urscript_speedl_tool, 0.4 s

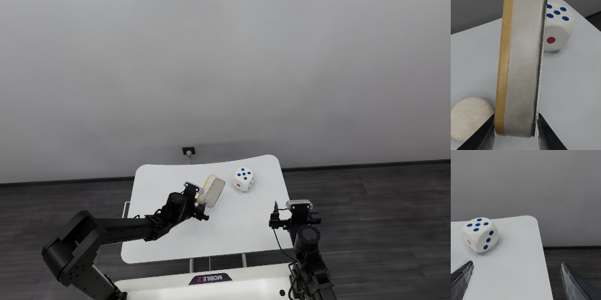R 211 767 349, -5 25 97, 100 2 4, 83. L -116 841 394, 47 62 63, 85 -13 -51, 36. Camera 952, -2 79 62, 100 2 0

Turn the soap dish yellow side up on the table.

speedl(in_tool([0.000, 0.000, 0.000, 0.00, 0.00, 0.00]), a=5) # right
rq_move(0) # right
speedl(in_tool([0.000, -0.001, 0.001, -0.02, 0.00, 1.86]), a=5) # left
rq_move(255) # left
